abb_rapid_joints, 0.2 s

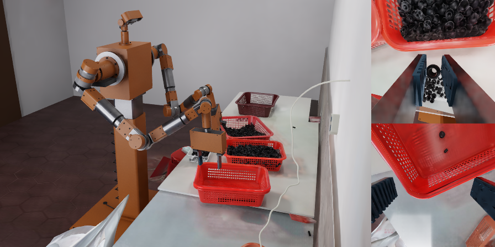R joints 149 -79 -111 -70 28 118 -60, 549 -266 189, 9 2 -100, 97 -21 8, 88. L joints -110 -111 128 -96 21 121 -39, 477 170 155, 21 17 -96, 15 -98 -14, 16. Camera 954 -1673 916, -33 88 -34, 94 35 0
T_ROB_R: MoveAbsJ [148.9,-79.3,-110.7,-70.3,27.6,118.3,-59.7], vmax, fine, tool0;
T_ROB_R: g_MoveTo 87.9;
T_ROB_L: MoveAbsJ [-110.1,-111.0,128.3,-96.4,21.3,120.8,-38.8], vmax, fine, tool0;
T_ROB_L: g_MoveTo 16.5;

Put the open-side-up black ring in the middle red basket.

T_ROB_R: MoveAbsJ [149.1,-79.7,-111.2,-70.0,27.3,118.2,-59.7], vmax, fine, tool0;
T_ROB_R: g_MoveTo 87.6;
T_ROB_L: MoveAbsJ [-117.0,-110.5,123.2,-92.4,16.7,120.1,-35.5], vmax, fine, tool0;
T_ROB_L: g_MoveTo 11.7;
